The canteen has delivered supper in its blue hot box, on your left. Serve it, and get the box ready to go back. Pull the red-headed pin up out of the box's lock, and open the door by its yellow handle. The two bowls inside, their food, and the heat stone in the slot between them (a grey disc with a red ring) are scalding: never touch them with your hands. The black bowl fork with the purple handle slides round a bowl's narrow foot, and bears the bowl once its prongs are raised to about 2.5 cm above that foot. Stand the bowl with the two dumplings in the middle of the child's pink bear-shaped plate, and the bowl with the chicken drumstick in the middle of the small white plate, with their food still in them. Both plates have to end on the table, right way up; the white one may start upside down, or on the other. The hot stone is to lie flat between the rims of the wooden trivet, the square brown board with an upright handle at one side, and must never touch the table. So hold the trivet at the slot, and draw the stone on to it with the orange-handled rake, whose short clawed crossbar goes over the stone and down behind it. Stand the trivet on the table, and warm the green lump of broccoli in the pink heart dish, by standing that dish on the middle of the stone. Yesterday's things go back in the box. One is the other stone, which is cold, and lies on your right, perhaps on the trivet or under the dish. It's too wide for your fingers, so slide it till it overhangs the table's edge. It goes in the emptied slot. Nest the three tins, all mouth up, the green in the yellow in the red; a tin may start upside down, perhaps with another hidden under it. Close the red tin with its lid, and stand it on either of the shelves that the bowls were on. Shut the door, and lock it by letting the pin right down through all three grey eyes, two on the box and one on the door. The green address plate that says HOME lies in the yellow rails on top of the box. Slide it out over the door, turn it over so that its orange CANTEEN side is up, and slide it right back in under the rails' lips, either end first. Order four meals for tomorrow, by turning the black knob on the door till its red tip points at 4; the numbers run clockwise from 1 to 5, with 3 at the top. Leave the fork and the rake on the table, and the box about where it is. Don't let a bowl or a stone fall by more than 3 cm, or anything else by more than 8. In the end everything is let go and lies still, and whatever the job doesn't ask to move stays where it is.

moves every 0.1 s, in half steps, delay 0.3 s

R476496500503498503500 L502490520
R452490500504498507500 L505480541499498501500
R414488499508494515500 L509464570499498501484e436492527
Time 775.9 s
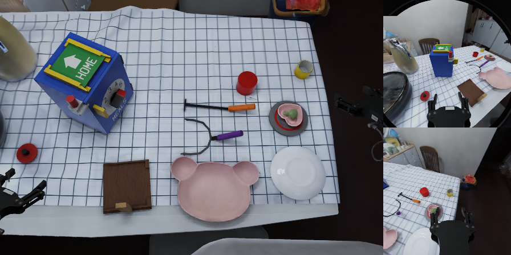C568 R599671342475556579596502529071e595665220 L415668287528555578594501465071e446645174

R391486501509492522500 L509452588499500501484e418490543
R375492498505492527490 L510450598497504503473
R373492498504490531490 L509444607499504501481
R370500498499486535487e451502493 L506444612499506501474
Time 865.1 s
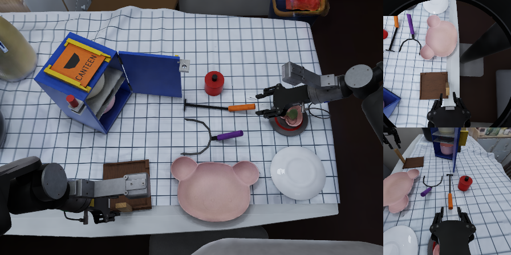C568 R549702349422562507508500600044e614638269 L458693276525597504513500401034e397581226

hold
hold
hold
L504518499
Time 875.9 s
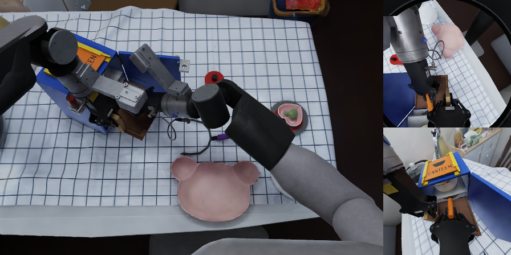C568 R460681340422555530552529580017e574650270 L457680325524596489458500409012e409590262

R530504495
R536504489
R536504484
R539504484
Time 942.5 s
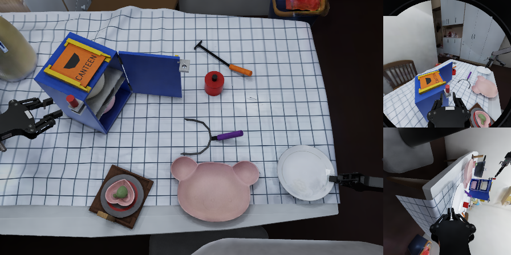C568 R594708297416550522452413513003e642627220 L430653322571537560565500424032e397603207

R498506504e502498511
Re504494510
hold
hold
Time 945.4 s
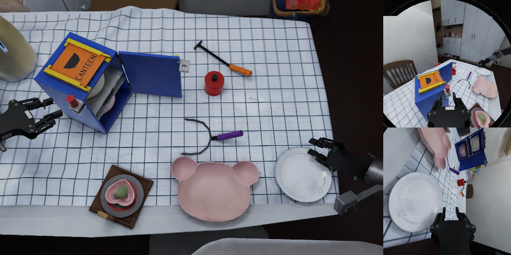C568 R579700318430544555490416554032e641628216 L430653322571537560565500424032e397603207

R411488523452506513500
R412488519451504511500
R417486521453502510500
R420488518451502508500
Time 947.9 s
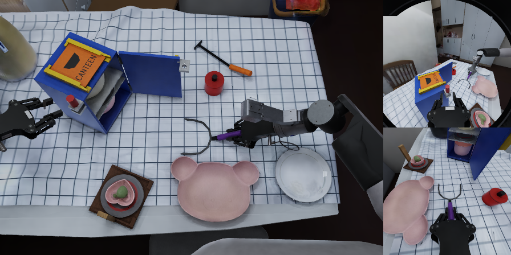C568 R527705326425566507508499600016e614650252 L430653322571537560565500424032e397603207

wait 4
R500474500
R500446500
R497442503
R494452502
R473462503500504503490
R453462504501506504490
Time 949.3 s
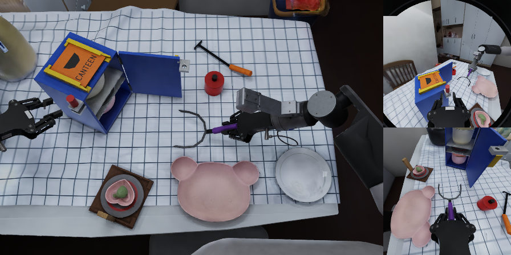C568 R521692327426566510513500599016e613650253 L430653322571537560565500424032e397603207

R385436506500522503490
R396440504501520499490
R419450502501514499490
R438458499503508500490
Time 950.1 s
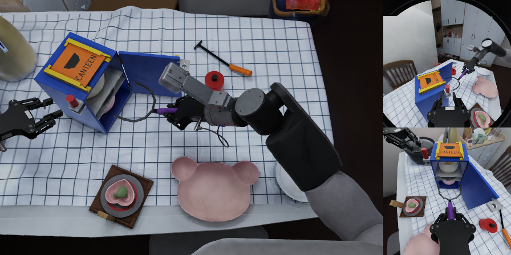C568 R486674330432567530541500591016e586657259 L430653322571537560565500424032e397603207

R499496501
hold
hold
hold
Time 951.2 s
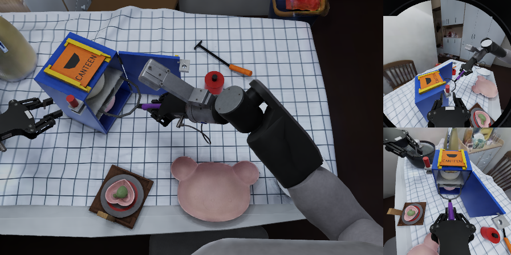C568 R477672333432566532541498591016e578656262 L430653322571537560565500424032e397603207

R446498524e466474531
R449498521e471470531
R456498523
R462498518
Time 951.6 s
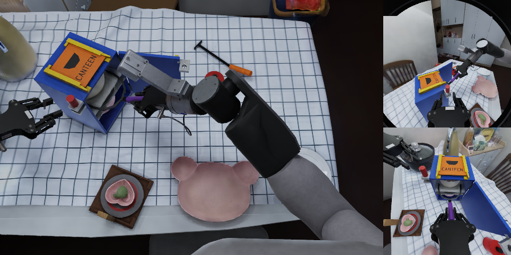C568 R466672337432565532541498591016e569653266 L430653322571537560565500424032e397603207

R468498512
R478490509
R486484505e501478523
R493476504e511478525
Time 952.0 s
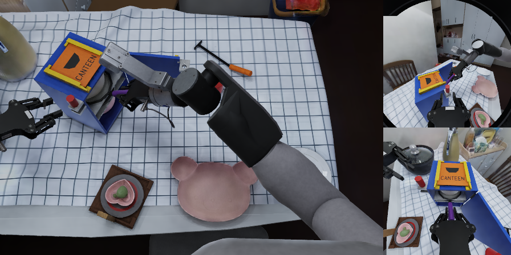C568 R458672342432566532541498591016e563648271 L430653322571537560565500424032e397603207

R504474507
R507476502
R507478496
R525488492e536500508
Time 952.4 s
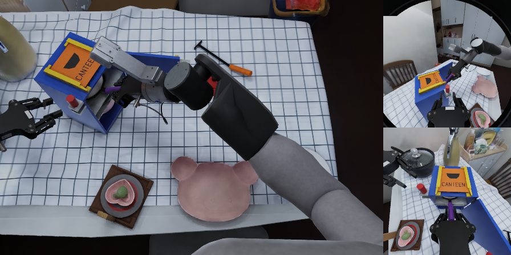C568 R455669342432566532541498591016e562645274 L430653322571537560565500424032e397603207

R539494484e552506505
R551500485
R547500480
R547502477
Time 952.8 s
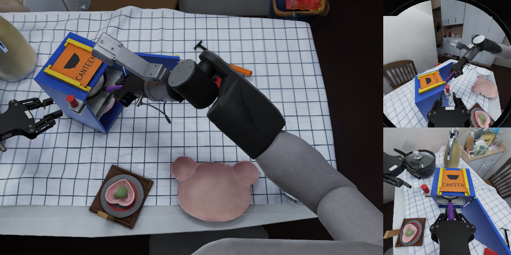C568 R458665340431565532541498591016e566644275 L430653322571537560565500424032e397603207

R548502479
R547502477e556508491
R548502476e557506489
R552502480
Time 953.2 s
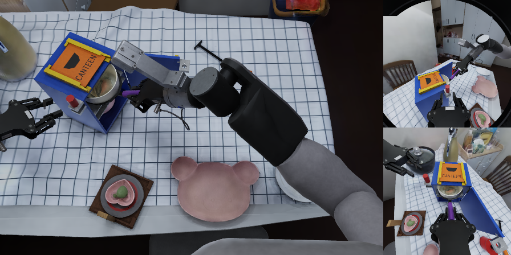C568 R468665337432566532541497591016e576647273 L430653322571537560565500424032e397603207

R548502479
R544502480
R541502480
R531502483
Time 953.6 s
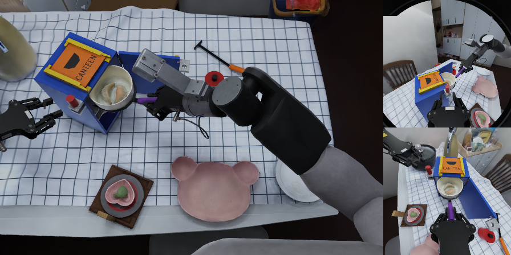C568 R478665332432566532541497591016e586649271 L430653322571537560565500424032e397603207

R523500487
R512500492e521494500
R503500497e514492504
hold
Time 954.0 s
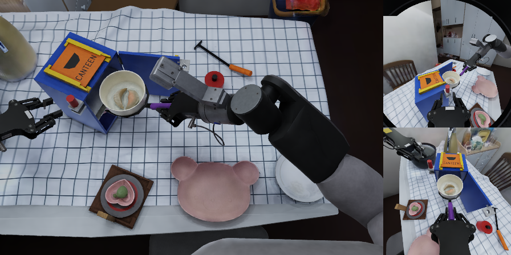C568 R485665329432566532541497591016e592650268 L430653322571537560565500424032e397603207

hold
hold
hold
hold
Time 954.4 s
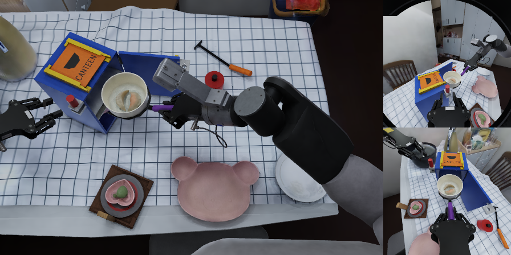C568 R486666328432566532541498591016e595649268 L430653322571537560565500424032e397603207

hold
R519510488499496501490
R538520474499492501490
R560536460499488499490
R571542450499484499490
R580544448499484499490
R581542447499484499490
R583542445497484497490
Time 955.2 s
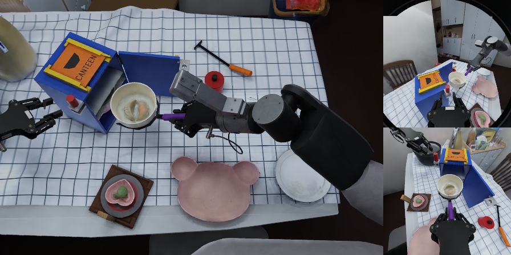C568 R493669323429565527534498594016e606648264 L430653322571537560565500424032e397603207

R584540447497484497490
R583538445499484499490
R583538445497486497490
R585538446497486497490
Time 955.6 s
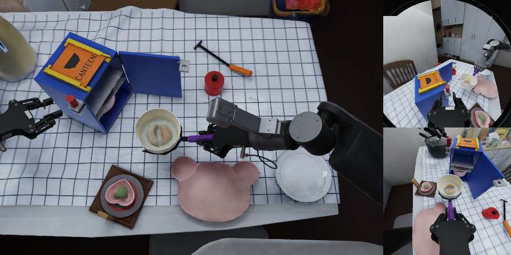C568 R507675313426564519523498597016e622642256 L430653322571537560565500424032e397603207

R584534447499484499490
R583536445497484497490
R580536448497486497490
R566530460497490497490
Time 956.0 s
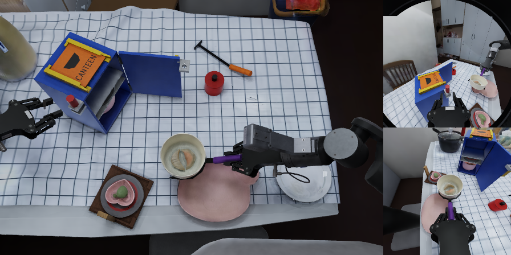C568 R525682301424564508509498600016e636631244 L430653322571537560565500424032e397603207

R553526469497494497490
R534518478499496499490
R525516483497496497490
R512510489
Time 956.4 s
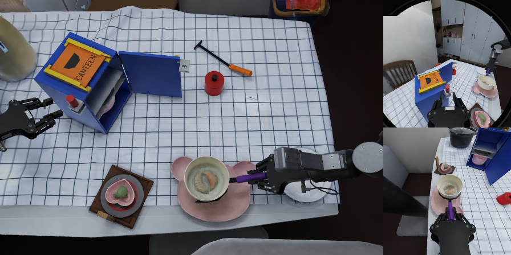C568 R537687292423564501500499600016e643622237 L430653322571537560565500424032e397603207

R504506496
R503504497
R503504497
R503504497
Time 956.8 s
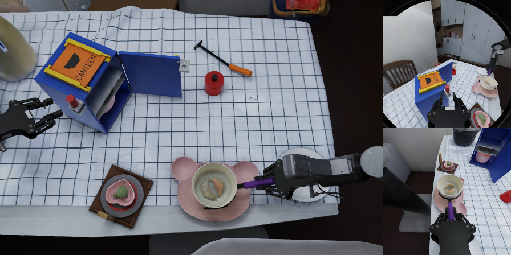C568 R542689290424565498497499600016e644619235 L430653322571537560565500424032e397603207

R503504497
R503504497
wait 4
R500518500
R501538501
R499542501
R499536501
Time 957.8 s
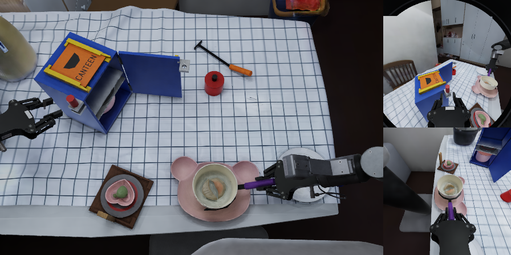C568 R543690289424565498497499600016e644619235 L430653322571537560565500424032e397603207

R497528500
R497524500
R496520501
R496518501
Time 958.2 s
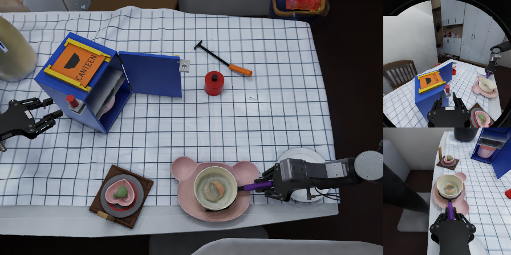C568 R543698289424566498497500600016e643623236 L430653322571537560565500424032e397603207

R497510500
R497504500
hold
hold
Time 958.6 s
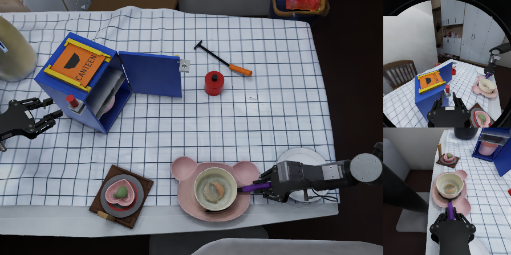C568 R543701289424565498497500600016e642625236 L430653322571537560565500424032e397603207

R507492502501502492490
R515484502500502482490
R524476503501500480490
R527474506503500482490
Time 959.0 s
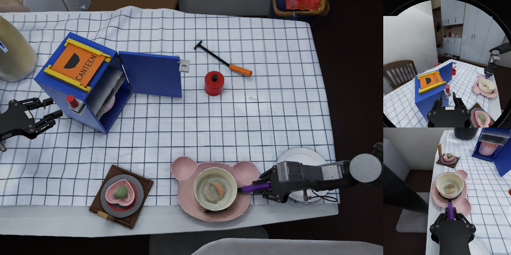C568 R543701289425566498497500600016e642624236 L430653322571537560565500424032e397603207

R531472505503500482490
R534466505504498483490
R539454505503498495490
R544446507
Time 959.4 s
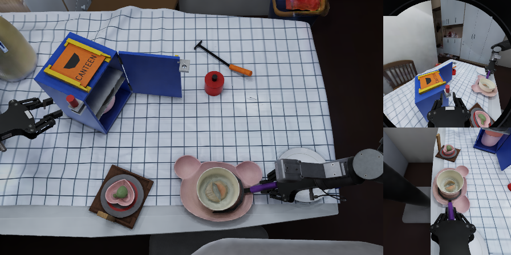C568 R548698289435576498498501600016e644620236 L430653322571537560565500424032e397603207

R541442507501502504490
R530436503501500507490
R518450505502500506490
R507464507503504503490
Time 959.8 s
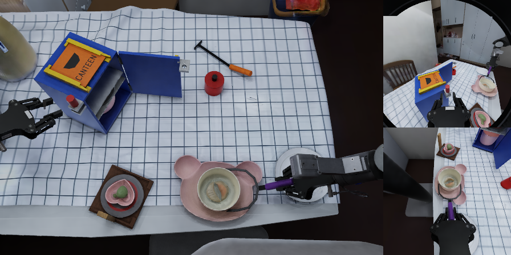C568 R555689289437577498498501600016e647610234 L430653322571537560565500424032e397603207

R478486517504512507490
R454502527506518510490
R422514532505524514490
R400518541503528519490
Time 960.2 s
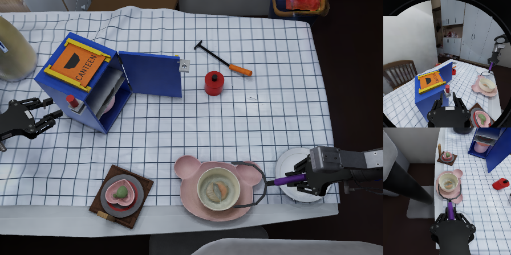C568 R558680291433574501501499600016e648604231 L430653322571537560565500424032e397603207

R386516543500526518490
R383518545499526517490e445630525
R379516551499522517490e427632530
R379518551495520515490
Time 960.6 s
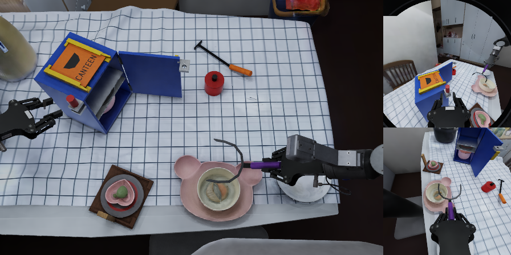C568 R543683300429568518521496598016e645616235 L430653322571537560565500424032e397603207

R382522554494514511490
R382520554494510508490
R385524557497508503490
R385526557499506499490
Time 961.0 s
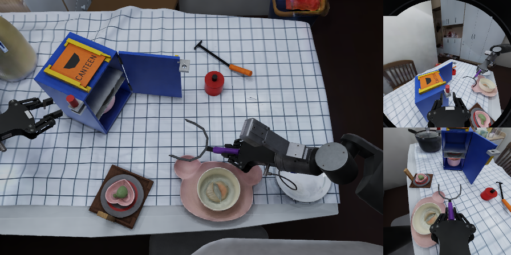C568 R520689311427562528536501593016e631639242 L430653322571537560565500424032e397603207

R396528552499504496490e389542550
R406528548500502494490e397528543
R427522535
R449516527503498497490
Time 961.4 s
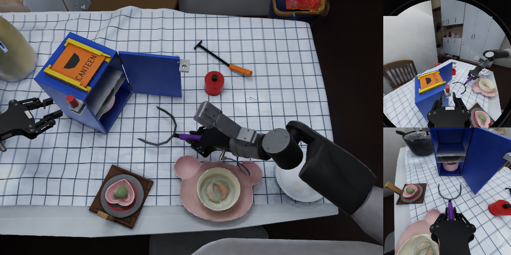C568 R498696322429563531542503591016e610652253 L430653322571537560565500424032e397603207

R469512519
R477506513502500496490
R488500508
R496496504
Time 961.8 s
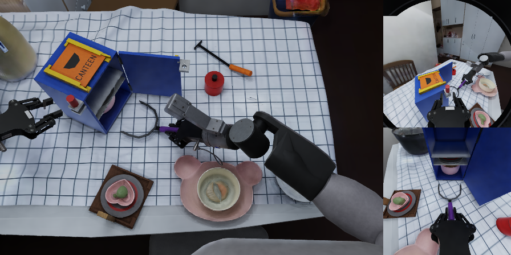C568 R486701329431565532542501591016e596655259 L430653322571537560565500424032e397603207

R500498503
hold
hold
hold
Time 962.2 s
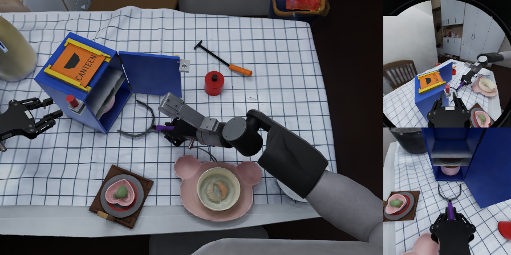C568 R484701330432566532542500591016e593655261 L430653322571537560565500424032e397603207

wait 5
R484498512503498503490
R467496524505496506490
R456496526504498504490
R452498524
R448496522
R448496522
R446498524
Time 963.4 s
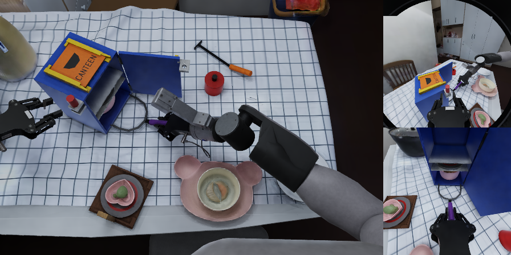C568 R477701334430563533541499591016e587654264 L430653322571537560565500424032e397603207

R446498524
R450496523
R452496521
R461496516
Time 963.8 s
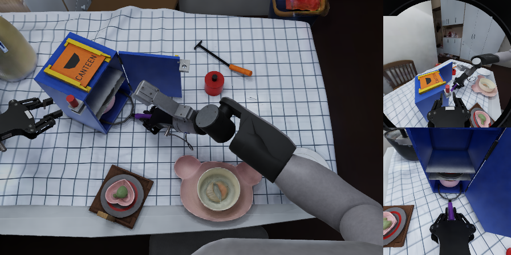C568 R467701339430563533542499591016e577652268 L430653322571537560565500424032e397603207

R468496512
R478492509
R486484505
R494476502e507486517
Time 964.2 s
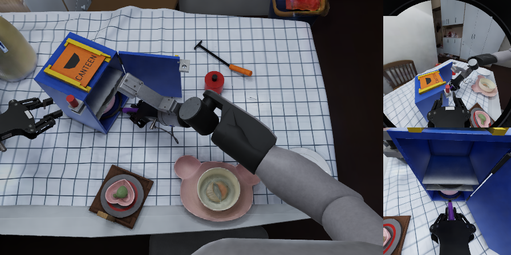C568 R458701343430563533542499591016e568649271 L430653322571537560565500424032e397603207

R497470500e514486519
R505474503
R507478499
R523488490
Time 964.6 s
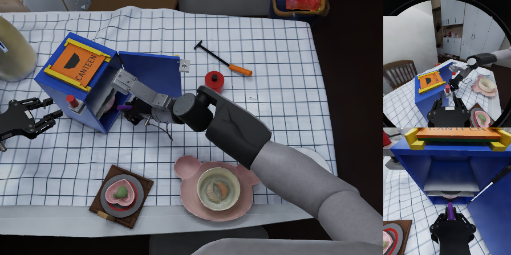C568 R456698344430563533542499591016e566646273 L430653322571537560565500424032e397603207

R539494484
R550502477
R550502477
R547500477
